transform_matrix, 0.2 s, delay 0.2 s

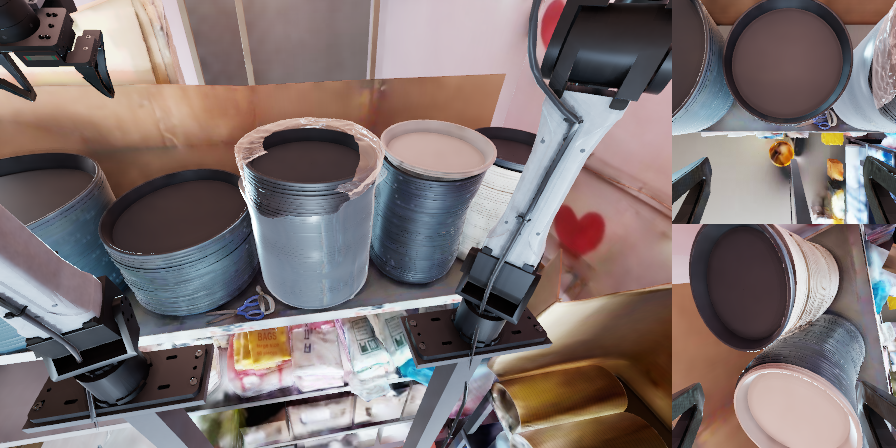R 285 -519 525, 44 -19 -88, -82 30 -48, 98. L 271 300 583, 48 2 -88, 1 -100 -2, 98. Camera -230 1 697, 77 -12 -62, -16 -99 0
right matrix: -0.354 -0.824 0.442 0.285 -0.935 0.299 -0.190 -0.519 0.024 -0.481 -0.876 0.525; gripper: 0.098
left matrix: 0.876 0.010 0.482 0.271 0.001 -1.000 0.020 0.300 0.482 -0.017 -0.876 0.583; gripper: 0.098

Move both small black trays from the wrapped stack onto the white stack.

right matrix: -0.355 -0.821 0.448 0.284 -0.934 0.295 -0.200 -0.520 0.032 -0.490 -0.871 0.528
